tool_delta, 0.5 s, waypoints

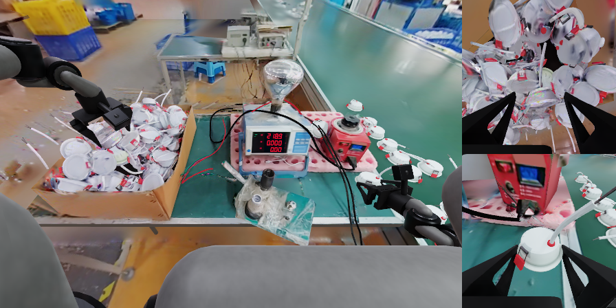R 469 527 371, -12 43 90, 99 0 14, 75. L -342 351 419, 0 100 -1, -57 -1 -82, 86. Base. Camera 556, 0 72 70, 100 0 0

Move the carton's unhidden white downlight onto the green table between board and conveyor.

R497499504501500501480 L496502506500500498499 B500500500
